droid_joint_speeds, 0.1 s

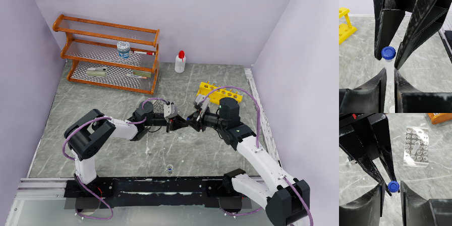R joints 20 56 39 -11 -37 -18, 247 -110 190, 45 81 -37, 88 -48 1, 22. L joints -45 107 46 59 45 1, 248 -106 149, 2 -100 0, -100 -2 0, 10. Camera -172 18 948, 51 -5 -86, -1 -100 6

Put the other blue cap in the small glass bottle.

[-0.03, 0.04, 0.02, -0.02, -0.07, -0.02, 1.00, 0.02, -0.02, -0.01, 0.00, 0.00, 0.00, 1.00]
